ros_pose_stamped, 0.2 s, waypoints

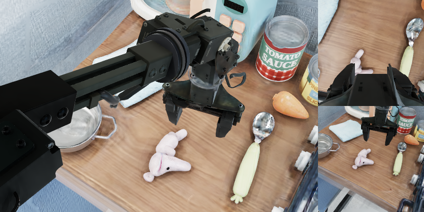R 304 -12 76, 1 0 -100, 33 -94 0, 52. Camera 31 -164 574, 43 35 -83, 62 -78 0
pose: {position: {x: 0.3044, y: -0.0119, z: 0.0760}, orientation: {x: -0.986, y: -0.167, z: -0.003, w: 0.002}}
gripper: {position: 0.0518}

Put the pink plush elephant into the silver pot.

pose: {position: {x: 0.2895, y: 0.0063, z: 0.0700}, orientation: {x: -0.979, y: -0.206, z: -0.003, w: 0.001}}
